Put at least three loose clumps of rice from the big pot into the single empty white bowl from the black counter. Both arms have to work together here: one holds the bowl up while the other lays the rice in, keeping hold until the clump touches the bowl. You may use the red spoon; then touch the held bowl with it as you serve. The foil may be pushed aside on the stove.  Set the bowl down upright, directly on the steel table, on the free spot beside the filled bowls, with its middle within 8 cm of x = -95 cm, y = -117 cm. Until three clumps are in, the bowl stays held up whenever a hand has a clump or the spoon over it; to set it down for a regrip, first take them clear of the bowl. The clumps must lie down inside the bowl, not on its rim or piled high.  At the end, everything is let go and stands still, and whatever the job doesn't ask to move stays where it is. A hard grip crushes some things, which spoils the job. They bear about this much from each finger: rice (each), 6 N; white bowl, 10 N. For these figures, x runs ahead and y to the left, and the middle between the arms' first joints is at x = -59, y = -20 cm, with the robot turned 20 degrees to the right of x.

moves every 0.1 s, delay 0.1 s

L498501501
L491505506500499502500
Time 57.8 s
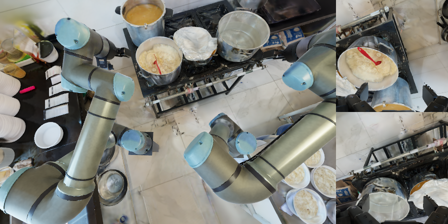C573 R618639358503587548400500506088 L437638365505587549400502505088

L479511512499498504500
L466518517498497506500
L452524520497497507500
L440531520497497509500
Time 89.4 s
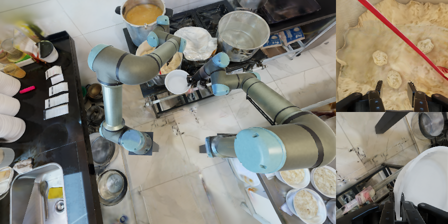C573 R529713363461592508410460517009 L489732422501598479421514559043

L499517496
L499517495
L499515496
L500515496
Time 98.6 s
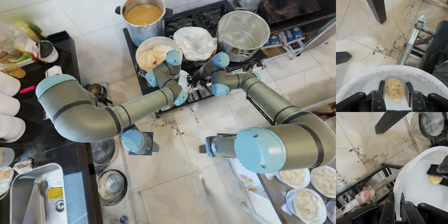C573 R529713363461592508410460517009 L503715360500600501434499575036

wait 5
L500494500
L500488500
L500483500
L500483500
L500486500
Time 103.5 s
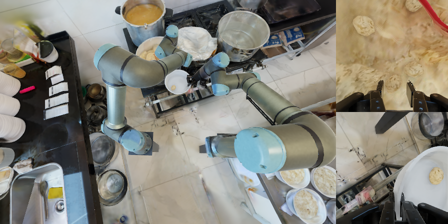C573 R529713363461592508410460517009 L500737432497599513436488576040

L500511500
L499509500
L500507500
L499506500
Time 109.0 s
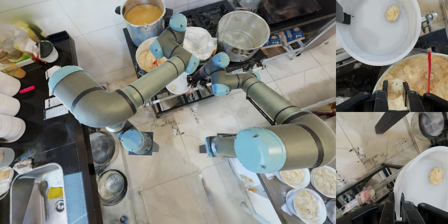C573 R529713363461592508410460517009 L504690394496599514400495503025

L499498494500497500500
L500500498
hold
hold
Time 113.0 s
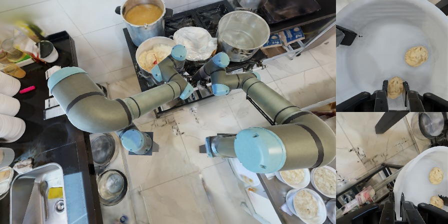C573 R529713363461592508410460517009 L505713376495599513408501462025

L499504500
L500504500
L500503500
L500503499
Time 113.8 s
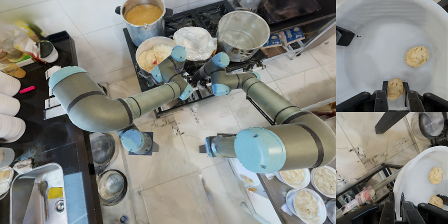C573 R529713363461592508410460517009 L505715376495599513408501462025

hold
L500500500500500500511
L500500500500500500511
L500500500500500500510
hold
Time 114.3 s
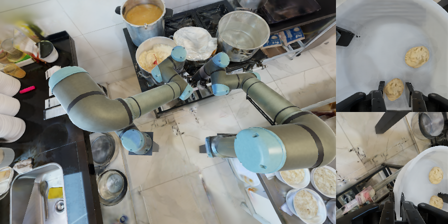C573 R529713363461592508410460517009 L505715375495599513408501462036

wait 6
L500494500
L500488500
L500482500
L501482500
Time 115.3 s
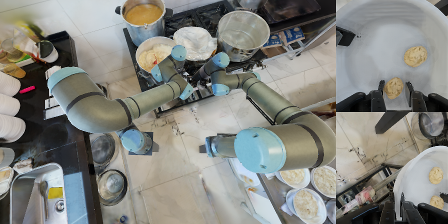C573 R529713363461592508410460517009 L505713375495599513408500462036

L501485500
L501485500
L501484500
L501481500
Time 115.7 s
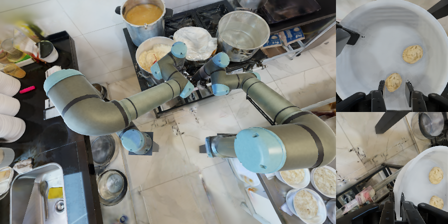C573 R529713363461592508410460517009 L505708375495599513408500462036

L501482500
L500485500
L500491501
L500495501
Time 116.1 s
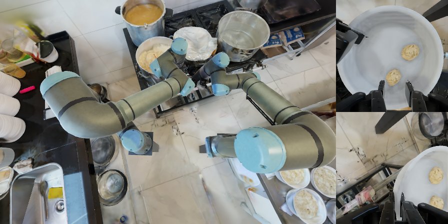C573 R529713363461592508410460517009 L505703375495599513408500462036

L501498501
hold
hold
L498495518500497499500
L490488559499490498500
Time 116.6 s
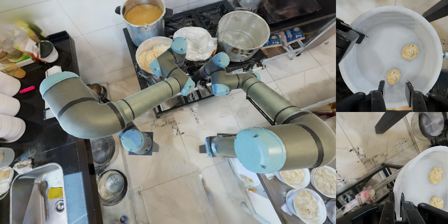C573 R529713363461592508410460517009 L505702376495599513408501461036

L476484597498483497500
L471489593498484497500
L480496551499491498500
L493500514
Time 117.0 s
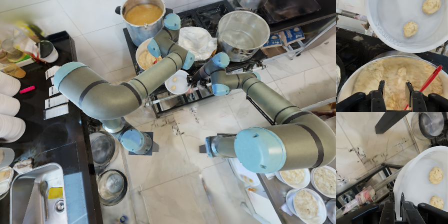C573 R529713363461592508410460517009 L498697404497599510416503446036

hold
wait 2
L499508509500499500500
L497531533499495499500
L491561562499490498500
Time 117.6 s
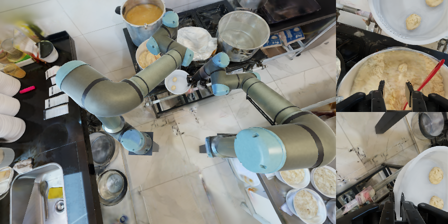C573 R529713363461592508410460517009 L497699407497599510417503445036

L482585578499487498500
L475589573499487498500
L478568551499491498500
L488534524499495499500
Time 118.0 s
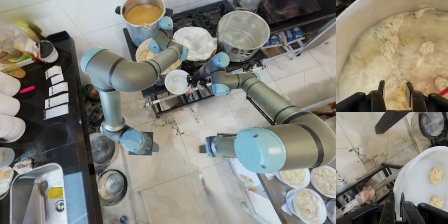C573 R529713363461592508410460517009 L490726432498600509426504433036

L497509506
hold
hold
hold
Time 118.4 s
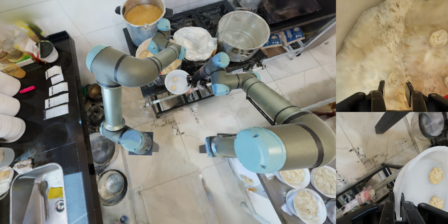C573 R529713363461592508410460517009 L488731435499600508427504431036

L500507500501499500505
L500512500502497499505
L499517500502496499500
L499517500502496499500
L499516500501496500500
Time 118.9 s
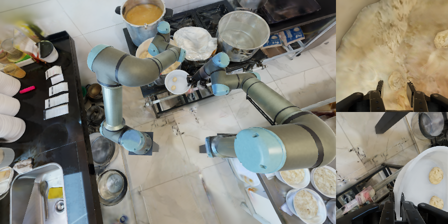C573 R529713363461592508410460517009 L488735436499599510430507429041

L499514500502496499500
L499512500501497499500
L499512500501497499500
L499510500
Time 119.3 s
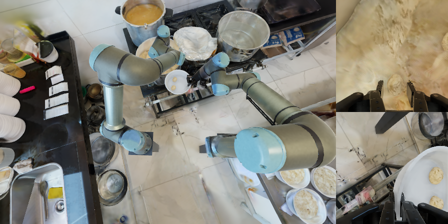C573 R529713363461592508410460517009 L488740436500599512433509426041

L499508499
L499506499
L499505500
L499504500
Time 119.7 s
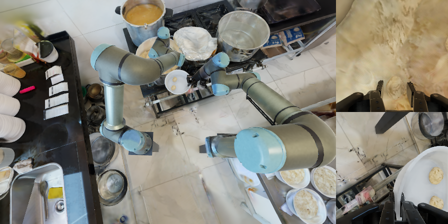C573 R529713363461592508410460517009 L488742436500599512434509425041

L499502500501500500483
L499500500501500500483
L499500499500500500484
L500499500
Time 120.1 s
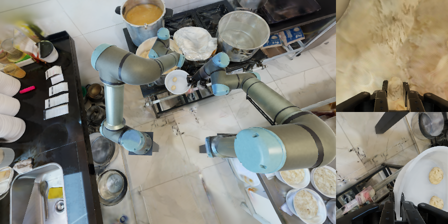C573 R529713363461592508410460517009 L488743436500599513434509425025

hold
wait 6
L500495499
L500489498
L500483497
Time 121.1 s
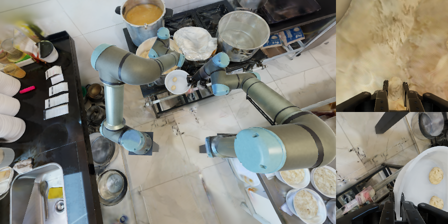C573 R529713363461592508410460517009 L488742436500599512434509425024

L500482497
L501488499
L501494500
hold
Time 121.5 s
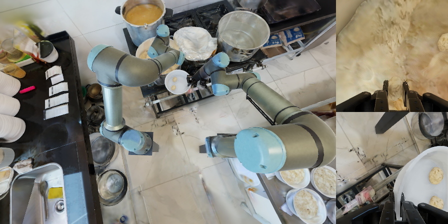C573 R529713363461592508410460517009 L488737435500599512434509425024

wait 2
L502499499500501500500
L504494496500504500500
L506488492500510500500
L508481487501515500500
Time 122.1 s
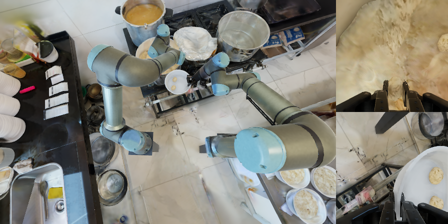C573 R529713363461592508410460517009 L489736435500599512432509427024

L511476483501520500500
L513471479501524500500
L514467476501528500500
L514465472501530500500
